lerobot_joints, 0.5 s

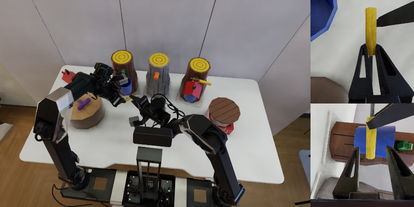R joints 52 125 -64 -51 4 -91, 339 121 129, 56 81 -17, 8 15 98, 36. L joints -16 103 -83 43 -24 25, 330 165 130, 27 -49 -83, -76 -64 13, 12. Camera -154 -17 865, 55 4 -83, 10 -99 3
{"right_j1.pos": 52.0, "right_j2.pos": 125.0, "right_j3.pos": -63.5, "right_j4.pos": -51.5, "right_j5.pos": 3.6, "right_j6.pos": -91.5, "right_grip.pos": 38, "left_j1.pos": -16.2, "left_j2.pos": 103.2, "left_j3.pos": -82.7, "left_j4.pos": 42.8, "left_j5.pos": -24.2, "left_j6.pos": 25.1, "left_grip.pos": 12}

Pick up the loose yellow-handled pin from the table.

{"right_j1.pos": 52.0, "right_j2.pos": 127.7, "right_j3.pos": -68.1, "right_j4.pos": -49.6, "right_j5.pos": 3.6, "right_j6.pos": -91.3, "right_grip.pos": 37, "left_j1.pos": -16.2, "left_j2.pos": 103.2, "left_j3.pos": -82.7, "left_j4.pos": 42.8, "left_j5.pos": -24.2, "left_j6.pos": 25.1, "left_grip.pos": 0}
